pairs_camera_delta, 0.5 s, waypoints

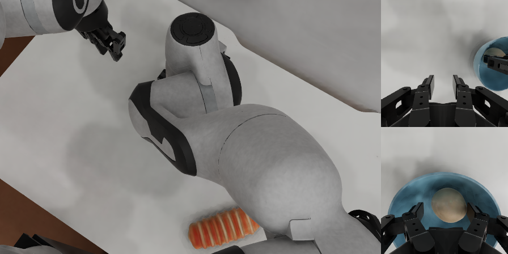R -8 -46 1026, -3 33 94, 84 52 -15, 68. L -169 -160 960, 18 43 89, 82 43 -37, 30. Camera 1010, 0 -32 -95

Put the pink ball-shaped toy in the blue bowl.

R: position x=+53 y=+0 z=-60 rotation rx=+0.1 ry=+1.5 rz=-0.5 grip=+5 | L: position x=+0 y=+0 z=+0
